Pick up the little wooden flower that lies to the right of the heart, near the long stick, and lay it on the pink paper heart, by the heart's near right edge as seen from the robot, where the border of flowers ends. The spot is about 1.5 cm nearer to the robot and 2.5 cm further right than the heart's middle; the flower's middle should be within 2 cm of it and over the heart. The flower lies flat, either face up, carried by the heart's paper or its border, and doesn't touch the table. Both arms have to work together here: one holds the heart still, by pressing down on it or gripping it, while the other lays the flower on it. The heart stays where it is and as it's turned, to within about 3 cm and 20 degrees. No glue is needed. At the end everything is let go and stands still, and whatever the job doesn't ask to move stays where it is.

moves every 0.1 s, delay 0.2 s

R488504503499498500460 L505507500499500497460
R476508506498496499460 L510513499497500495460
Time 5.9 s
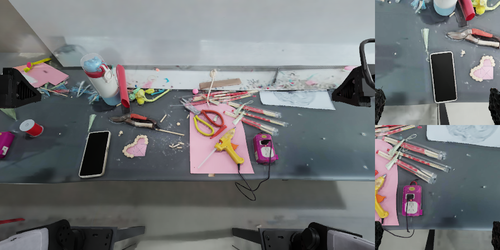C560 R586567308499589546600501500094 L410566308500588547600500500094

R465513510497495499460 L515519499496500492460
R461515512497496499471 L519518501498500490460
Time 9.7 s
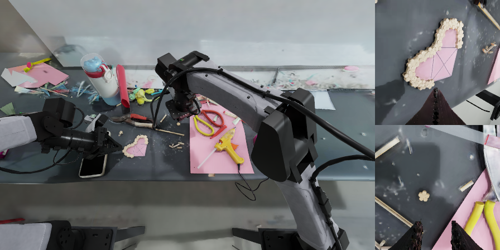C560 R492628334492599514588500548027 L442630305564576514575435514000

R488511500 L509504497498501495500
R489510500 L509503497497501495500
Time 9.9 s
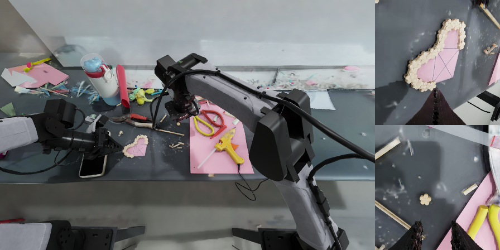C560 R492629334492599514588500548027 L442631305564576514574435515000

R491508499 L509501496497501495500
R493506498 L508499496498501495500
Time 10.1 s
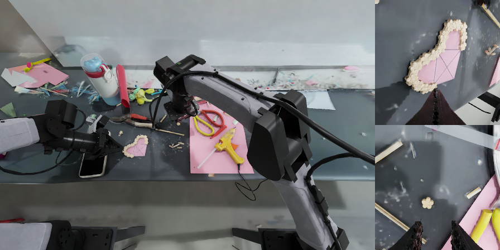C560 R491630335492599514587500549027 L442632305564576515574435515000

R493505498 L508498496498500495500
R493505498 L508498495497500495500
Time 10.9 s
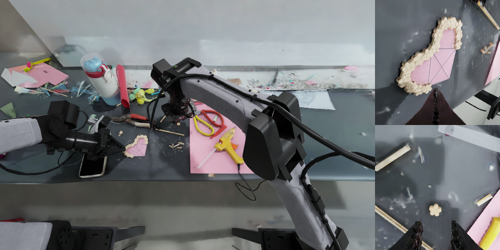C560 R488632334491599514587501549027 L444632305567573514572432515000

hold
hold
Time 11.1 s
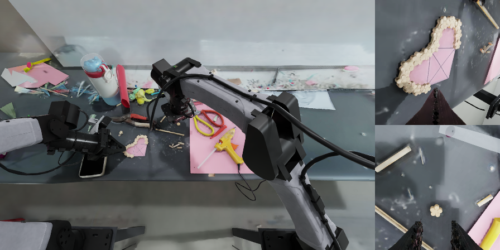C560 R488632334491599514587501549027 L444632305567573513571432515000

R500505500499500499500
R500511501
R500516500498500498500
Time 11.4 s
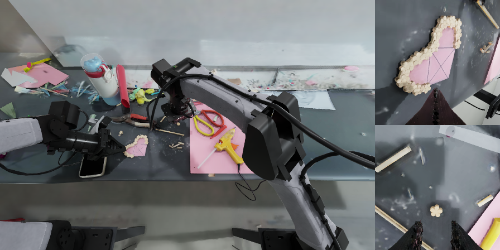C560 R488632335491599514587501549027 L444632305567573513571432515000

R501519499497500497500
R501517499497500498500
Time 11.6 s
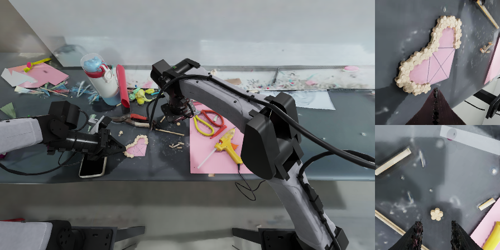C560 R488634335492599513587501549027 L444632305567573513571432515000

R501513500
R501509499498500499500
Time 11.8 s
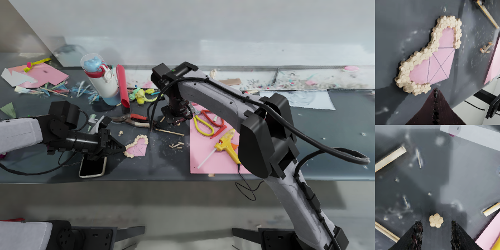C560 R488637335493599511587501549027 L444632305567573513571432515000

R501507500
R501505500499500499495
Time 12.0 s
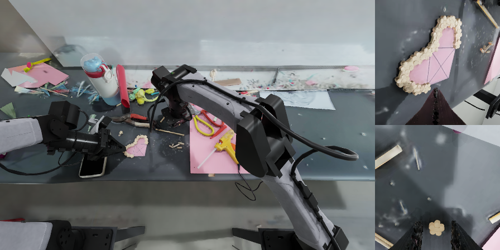C560 R488639335494599510587501549027 L444632305567573513571432515000

R502505499499500498495
R502505499
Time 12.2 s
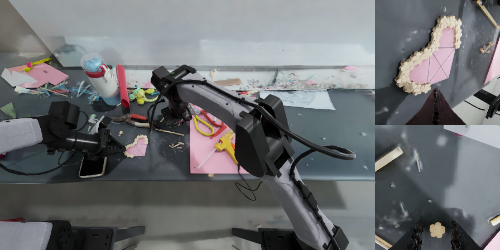C560 R487639335493599510587501549026 L444632305567573513571432515000

R503505498
R504505496
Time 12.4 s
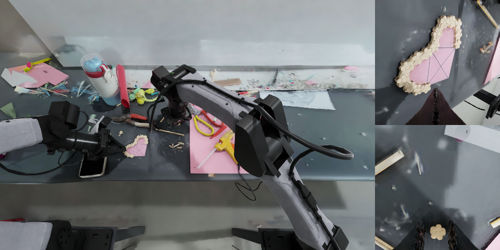C560 R487639335493599511587501549023 L444632305567573513571432515000

R504505496
R504505496498500498486
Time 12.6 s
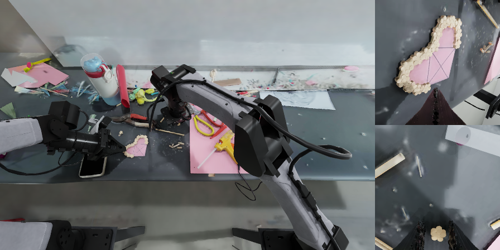C560 R487639336493599511587501549023 L444632305567573513571432515000

R504505496498500498486
R504505496498500498493
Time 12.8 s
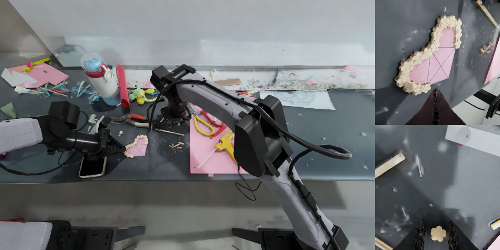C560 R487639336493599511587501549019 L444632305567573513571432515000

R504505496
R504505496
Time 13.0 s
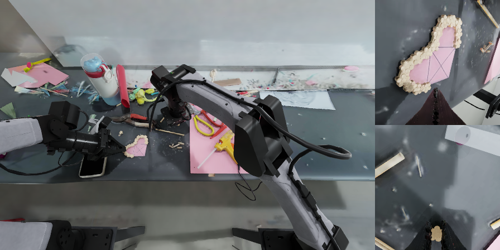C560 R487639336493599511587501549011 L444632305567573513571432515000

R503505496
R503499496499500499500
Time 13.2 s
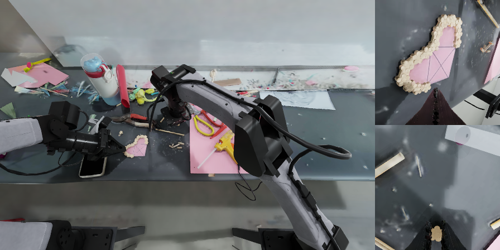C560 R487639336493599511587501549011 L444632305567573513571432515000

R503492496500500500500
R503484496501500501500
R503476496502500502500
R503476497502500502500
R501477499503500503500
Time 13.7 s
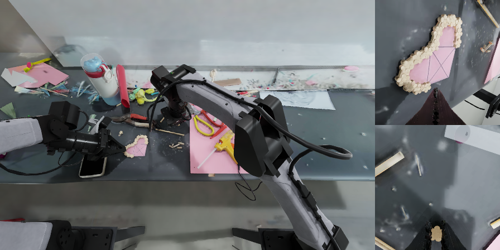C560 R487639335493599511587501549011 L444632305567573513571432515000

R500477500503500503500
R500477500503499503500
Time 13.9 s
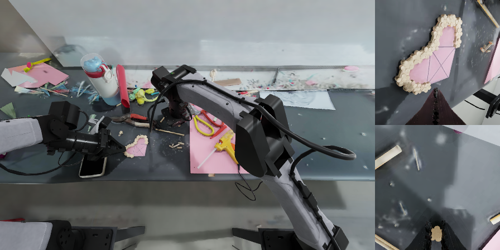C560 R488639334494599510587501549011 L444632305567573513571432515000

R498477502503499503500
R499476502504500503500
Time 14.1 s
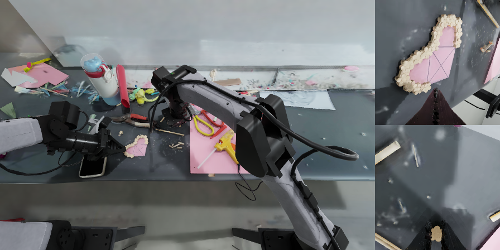C560 R488640334494599510587500549011 L444632305567573513571432515000

R498477502504500503500
R497477504504499504500
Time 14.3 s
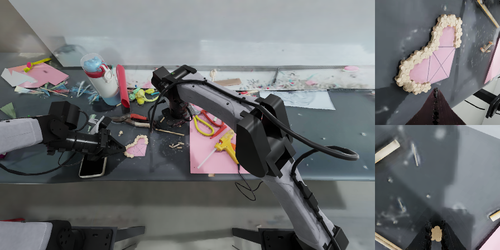C560 R489640334495599509587500549011 L444632305567573513571432515000

R494479506504499504500
R495486505503500503500
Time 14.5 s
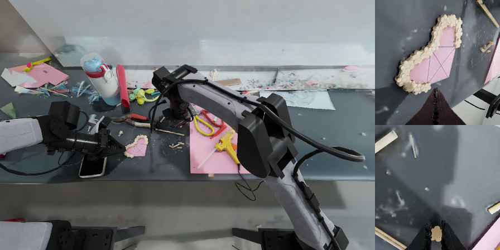C560 R489638333495599509587500549011 L444632305567573513571432515000

R496493505502500502500
R497496504
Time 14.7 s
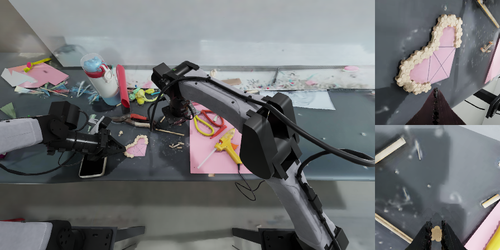C560 R489635333493599511587501549011 L444632305567573513571432515000

R497496504
R498498503
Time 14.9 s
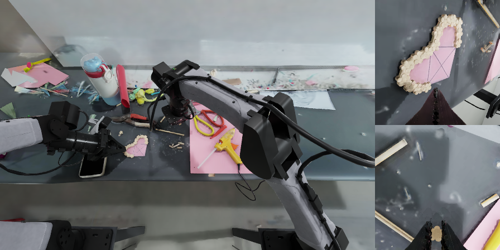C560 R488634334493599511587501549011 L444632305567573513571432515000

R498498503
hold
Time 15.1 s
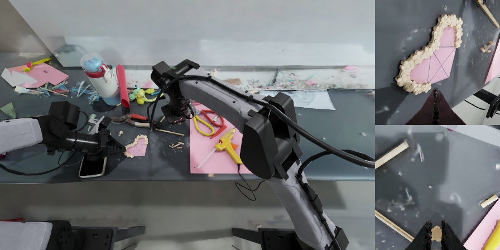C560 R488634334492599512587501549011 L444632305567573513571432515000

hold
R501502500
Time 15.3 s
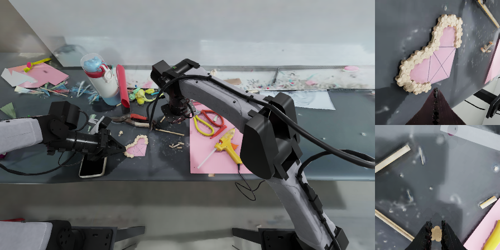C560 R488633335491599513587501549011 L444632305567573513571432515000

R501503500
R501503500
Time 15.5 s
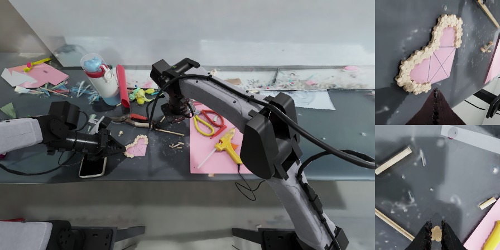C560 R488633335491599513587501549011 L444632305567573513571432515000

R501503500
R501503500
R501503500
R501503500
R501503500
R490497492501498500500 L502505502
R479491483502497501500 L504510503
R467488475503496501500 L505513504
R460485470504496502500 L505514506
R461483473505497503500 L503511509503499500500
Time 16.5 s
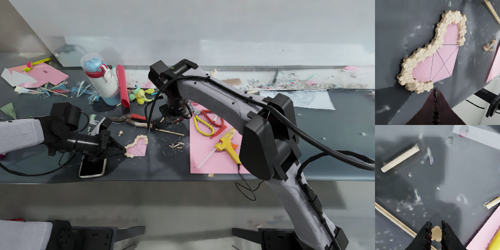C560 R485633332491599512586501551011 L445634303567573511571432517000

R466487476505499503500 L502509511504498500500
R468489479506500503500 L502508510504499500500
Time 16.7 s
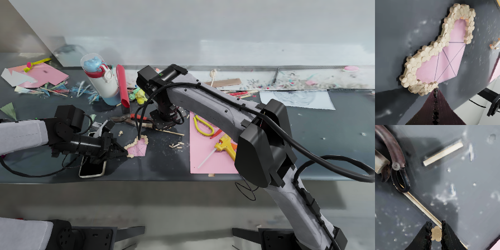C560 R478632326489598513584502555011 L445636303567573509571432517000

R468490482507501504500 L502507510504499500500
R465493482508500505500 L501506509503499500500
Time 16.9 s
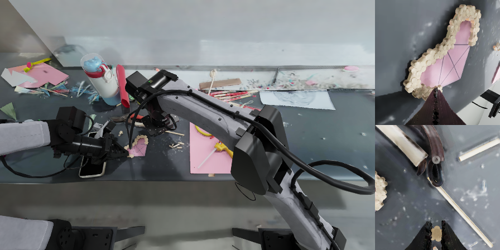C560 R472631321488598513582503557011 L445637303567573510571432517000

R462495483508500506500 L501505508503499500500
R464498486508500506500 L501506508503499500500
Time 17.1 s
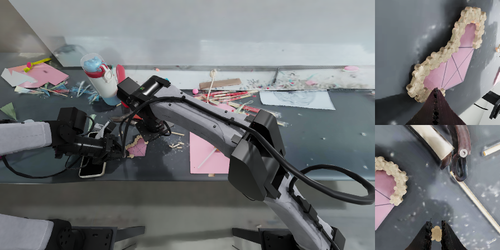C560 R468631317487598514581502559011 L445638303567573510571432517000

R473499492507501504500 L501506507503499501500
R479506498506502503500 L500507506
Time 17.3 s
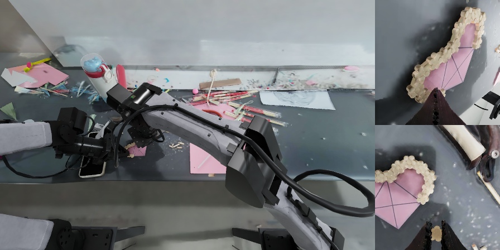C560 R463630312484598516579503561010 L445638303568573510571432517000

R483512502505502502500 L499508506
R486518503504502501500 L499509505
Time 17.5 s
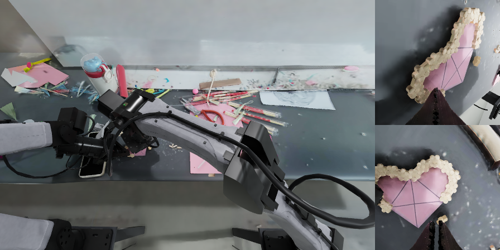C560 R459630309482597518578503562006 L446638304568572511570431516000

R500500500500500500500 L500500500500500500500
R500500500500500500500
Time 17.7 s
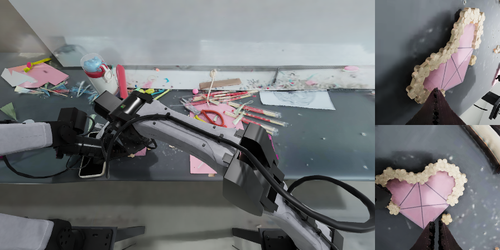C560 R458629309481596519578503562006 L446638304568572511570431516000

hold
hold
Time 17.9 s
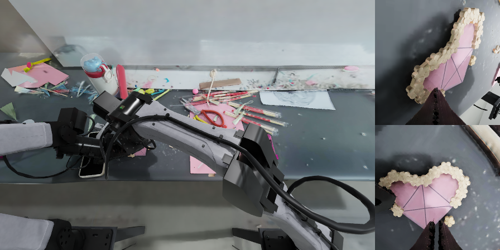C560 R457629309480596519578504562006 L446638304569572511570431516000

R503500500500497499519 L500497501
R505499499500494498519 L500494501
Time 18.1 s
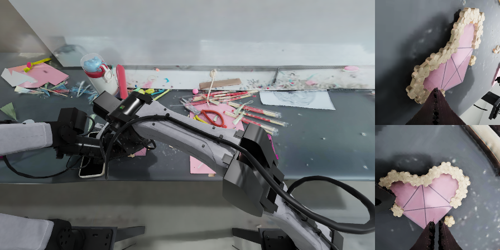C560 R457629309480596519578504562006 L446638304569572511570431516000

R508500499499487497510 L494486500
R509500497499481496500 L488479499
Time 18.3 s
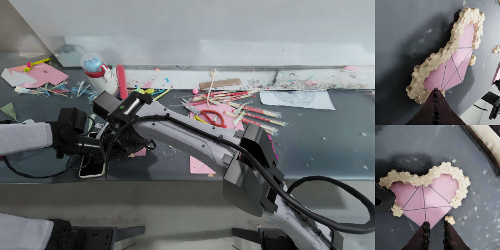C560 R457629309480596519577503564024 L446638304569572511570431516000

R510500497499478496500 L479476498
R510498499499479497500 L474475501503500500500
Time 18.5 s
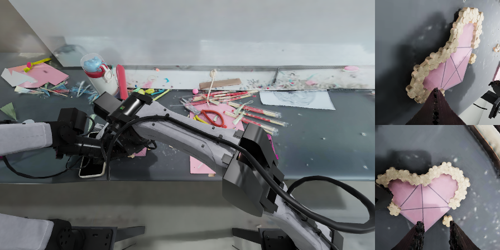C560 R457630309481596518574502568024 L446638303569572510570431516000

R510497501499482497500 L476478500503501500500
R509496501499483498500 L481482498503502500500
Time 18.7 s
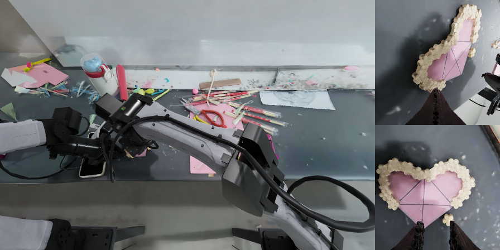C560 R458631308481597515566501575024 L442635302568572510570431518000

R508497500499484498500 L485485498503503500500
R508497500499486498500 L487487499503502500500
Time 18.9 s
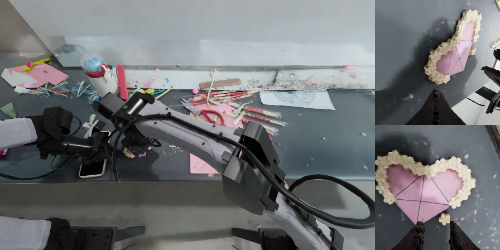C560 R459632308481597514559500581024 L438634302568572511570431518000

R508498499499488498500 L489488501503502500500
R508498499498491498500 L491489502503502500500
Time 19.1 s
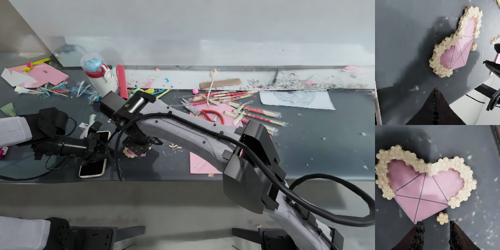C560 R460632308481597512553500585024 L436633301569572510570431518000

R508501499498487497500 L494490504
R508503500498482496500 L496491504
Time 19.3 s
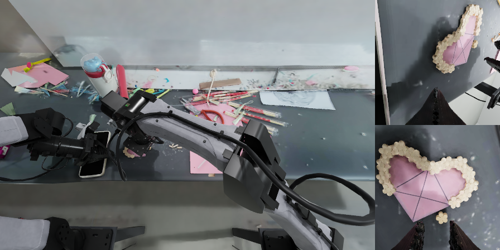C560 R460632308481598511548499588024 L434632300569572510570431517000

R507504501498482496500 L497492504
R505505501498484497500 L497493505
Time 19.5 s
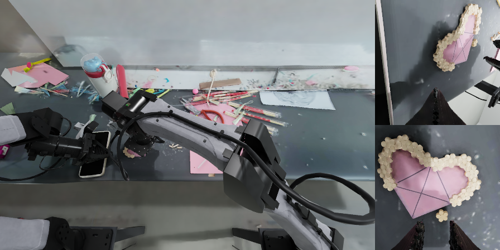C560 R461632308482598510542499591024 L434632300569572510570431516000

R504510501498489497500 L497493505
R505514499497494496500 L497493506
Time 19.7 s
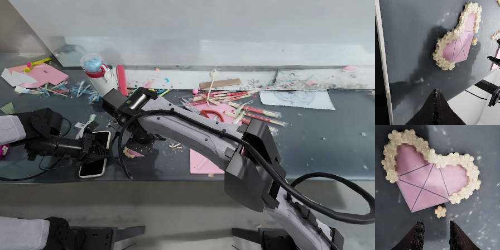C560 R461631308481598509534498594024 L434632300569572510570431515000

R504514500497497497500 L498494505
R504514500497499497500 L499496503
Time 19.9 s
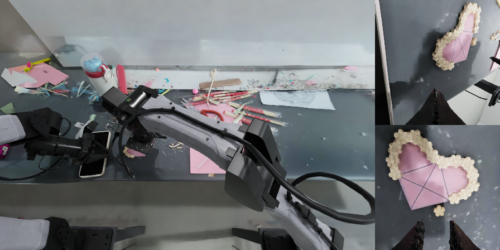C560 R461630308481598508529497596024 L433631300569572510570431515000

R504514501497499497500 L500498501
R504515501497500497500
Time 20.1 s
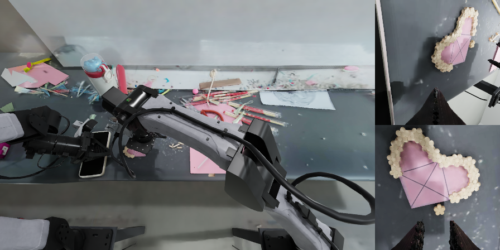C560 R461630308481598508527497596024 L433630301569572510571431515000

R503514501497500497500
R503512500497500498500
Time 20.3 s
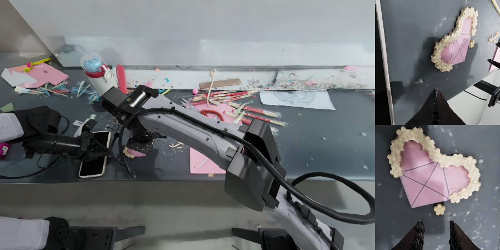C560 R461630308482598508527497596024 L433630301569572510571431515000

R502507499
hold
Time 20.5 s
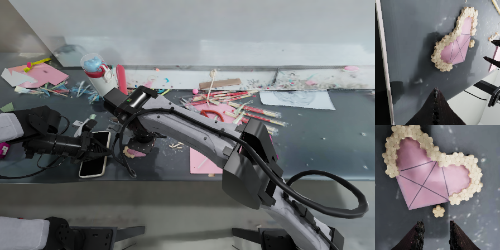C560 R462632308483598506527498596024 L433630301569572510571431515000

hold
hold
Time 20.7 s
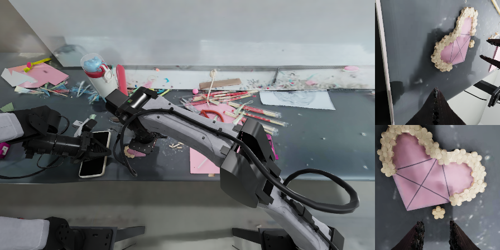C560 R462634308484599505527499596024 L433630301569572510571431515000

R501505500500500499500
R501510501499500498500
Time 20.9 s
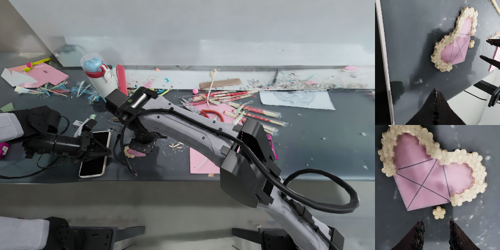C560 R462634308484599505527500596024 L433630301569572510571431515000

R501513501
R501515501
R501513501499501498500
R500511502
